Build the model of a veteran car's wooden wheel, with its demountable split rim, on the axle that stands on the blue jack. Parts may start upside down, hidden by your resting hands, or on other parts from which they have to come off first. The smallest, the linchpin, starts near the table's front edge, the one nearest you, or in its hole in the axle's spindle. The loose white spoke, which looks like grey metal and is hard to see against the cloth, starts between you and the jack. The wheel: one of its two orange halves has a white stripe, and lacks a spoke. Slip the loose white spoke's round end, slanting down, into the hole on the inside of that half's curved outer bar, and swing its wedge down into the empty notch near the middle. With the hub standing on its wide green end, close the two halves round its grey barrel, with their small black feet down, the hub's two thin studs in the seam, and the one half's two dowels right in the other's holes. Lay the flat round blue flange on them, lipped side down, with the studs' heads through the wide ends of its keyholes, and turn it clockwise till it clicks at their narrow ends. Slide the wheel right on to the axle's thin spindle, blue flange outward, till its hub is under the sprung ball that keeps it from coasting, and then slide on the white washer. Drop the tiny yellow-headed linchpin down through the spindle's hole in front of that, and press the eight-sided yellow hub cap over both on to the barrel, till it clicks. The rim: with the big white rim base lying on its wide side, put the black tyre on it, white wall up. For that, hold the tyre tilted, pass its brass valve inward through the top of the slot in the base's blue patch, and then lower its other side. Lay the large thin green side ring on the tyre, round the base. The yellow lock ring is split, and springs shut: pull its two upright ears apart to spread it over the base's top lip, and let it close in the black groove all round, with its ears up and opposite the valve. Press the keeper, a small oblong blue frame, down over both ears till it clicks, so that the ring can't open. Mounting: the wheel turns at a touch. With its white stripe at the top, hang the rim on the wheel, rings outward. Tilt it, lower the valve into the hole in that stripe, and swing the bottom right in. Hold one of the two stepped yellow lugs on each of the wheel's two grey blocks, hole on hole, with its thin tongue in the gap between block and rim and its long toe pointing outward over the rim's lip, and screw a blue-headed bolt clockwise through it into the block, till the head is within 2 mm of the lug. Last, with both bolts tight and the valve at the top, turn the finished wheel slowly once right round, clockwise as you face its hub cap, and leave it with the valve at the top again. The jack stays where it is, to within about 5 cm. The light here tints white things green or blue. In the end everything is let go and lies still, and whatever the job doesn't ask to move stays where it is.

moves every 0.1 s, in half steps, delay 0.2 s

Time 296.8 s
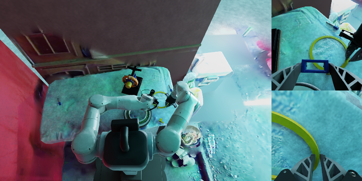C560 R566829401470594483548500412011e577715357 L535796409532576557586502449047e440729358

L510446550536530488490e469456508
L510444537537538490490e468454506
L510444522538544494490e467450504
L505452502538550498490e467448502
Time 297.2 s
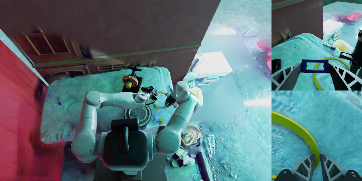C560 R566829401470594483548500412011e577715357 L537787419548558566577507437047e435722360

L501462480533556502490e465448498
L486476463530560510490e464446494
L472492444527564515490e463446493
L453510428523566521490e464446490
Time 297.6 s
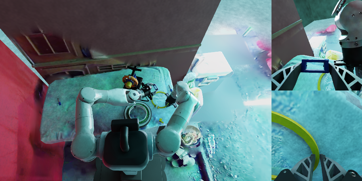C560 R566829401470594483548500412011e577715357 L540776420574539555549526417047e428712361

L430528417520566529490e465446486
L407540413515566533490e466448483
L386552413510564537490e467452480
L364556417509560540490e469454480
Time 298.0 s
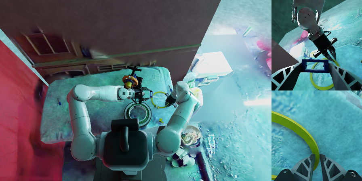C560 R566829401470594483548500412011e577715357 L528779402587547516491546412047e419699358

L348554421505556541490e468456478
L336548427502552544490e470460477
L330538436499546543490e472462476
L333528443497542542490e476468477
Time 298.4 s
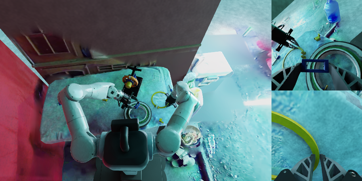C560 R566829401470594483548500412011e577715357 L499790384568571483441539429047e413690354

L340520451495538538490e479472478
L355512461496532534490e481476479
L373506469496526529490e483480483
L399500476496520523490e486484486
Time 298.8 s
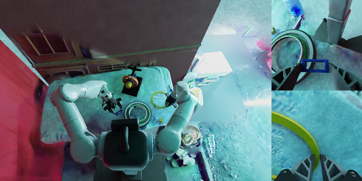C560 R566829401470594483548500412011e577715357 L468795373540585466416519449047e409684350

L427498483497514516490e489490489
L458498490497508510490e495494493
L483498494e499498498
L496500500
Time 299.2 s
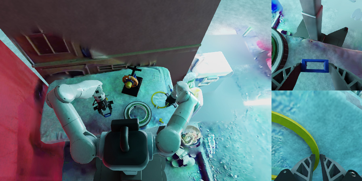C560 R566829401470594483548500412011e577715357 L445796368518590459407502463047e406681347

hold
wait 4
R500500500500500500514
R500500500500500500512
R500500500500500500508
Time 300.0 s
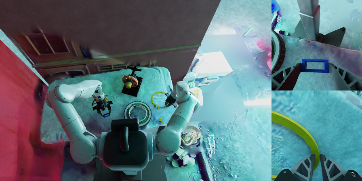C560 R566829401470594483548500412012e577715357 L444796368517589459407500464047e406680346

hold
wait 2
R503488501
R506474504
R514458510500500500508
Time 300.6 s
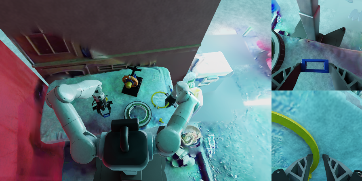C560 R566829401470594483548500412022e577714357 L444796368516589458407500464047e406680346

R519450510500500500508
R516456509502500499520
R509464507502500499517
R507482502500500500509
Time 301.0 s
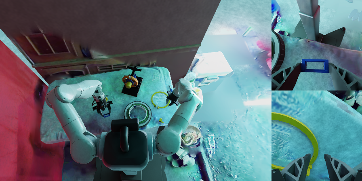C560 R569821403470594483548500412033e579710356 L444796368516589458407500464047e406680346

R504494500
hold
hold
hold
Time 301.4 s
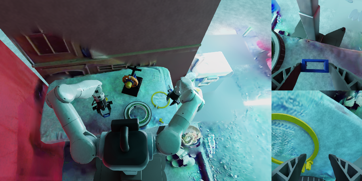C560 R569818404470594484548500412045e581707355 L444796368516589458407500464047e406680346

R496498500497516497500
R491496499496532495500
R488494496496536495500
R486494497494536496500
R485494499494536496500
R486494497496536495500
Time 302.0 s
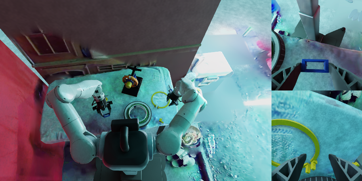C560 R568817403470595488527496404045e583704354 L444796368516589458407500464047e406680346

R486494497497536497505
R486494497497534497505
R487496499496534495500
R485494499494536496500
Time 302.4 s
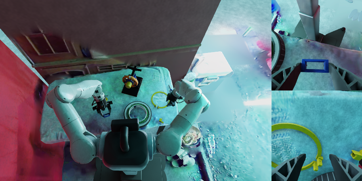C560 R566816403470595492503492400048e585701352 L444796368516589458407500464047e406680346

R487494499496536495500
R485494499496536495500
R482494498496536495500
R483494500496536495500
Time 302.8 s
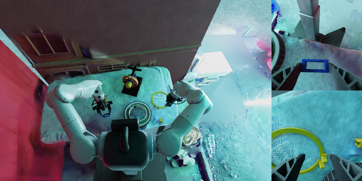C560 R564816403473596497475489404050e587698349 L444796368516589458407500464047e406680346

R485492499497534497505
R485492499497534497505e518504485
R485494499496536495500
R481494501497536497500
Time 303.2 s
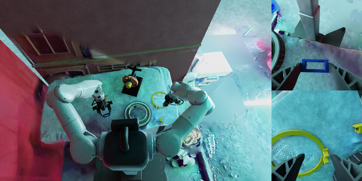C560 R561815402476597501446488417053e589697347 L444796368516589458407500464047e406680346

R481496496495534498500
R484496497494534496500
R484496497496536495500
R484494497496536495500
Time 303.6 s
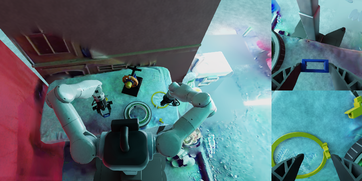C560 R558813402480598504425487435055e592698345 L444796368516589458407500464047e406680346

R485496495494534496505
R484496497494534496505
R485496495494534496500
R485496495496534495500
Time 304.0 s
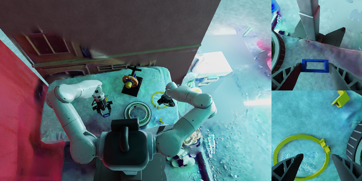C560 R556813402485599505410488459058e593699344 L444796368516589458407500464047e406680346

R486496497496534495500
R484494497496534495500
R485494499496534495500
R485494499496534495500
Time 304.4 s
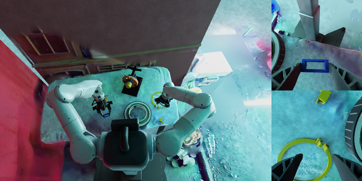C560 R553812401490599505401491486059e592699345 L444796368516589458407500464047e406680346

R487494501495536493500
R485494499496536495500
R485494501496532495500
R487494499496530495500
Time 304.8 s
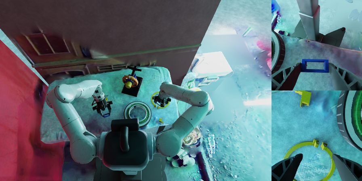C560 R551811401495600503401494514059e589697347 L444796368516589458407500464047e406680346

R492496501499520496500
R493496498497520497500
R490496497496528495500
R493496503499520496500
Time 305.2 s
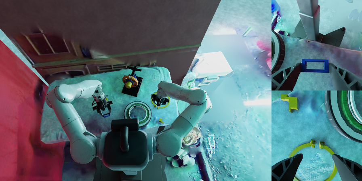C560 R549810401498600502405497532059e587697349 L444796368516589458407500464047e406680346

R496500501499508498500e501508502
hold
hold
hold
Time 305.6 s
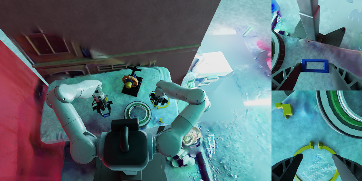C560 R547810400500600500411500545059e586697351 L444796368516589458407500464047e406680346

hold
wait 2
R501526502500500500487
R501548502500502500487
R501552497498502501493
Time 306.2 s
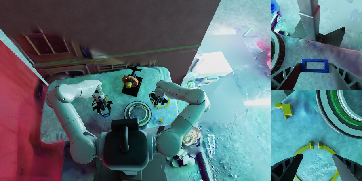C560 R547810400500600500411500545059e586698351 L444796368516589458407500464047e406680346

R504538499
R504530499
R499526498
R499524496
